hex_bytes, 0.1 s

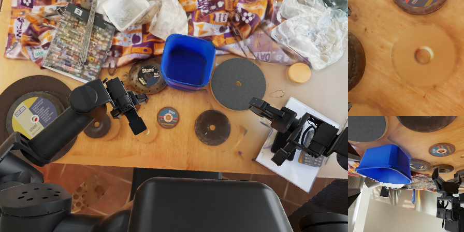R 262 669 153, -76 30 57, -29 -95 11, 40. L -169 832 172, 0 100 0, -87 0 -50, 107. Camera 849, 0 99 17, 100 0 0

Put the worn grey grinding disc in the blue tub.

800800800800800800A017F781985F800800800000
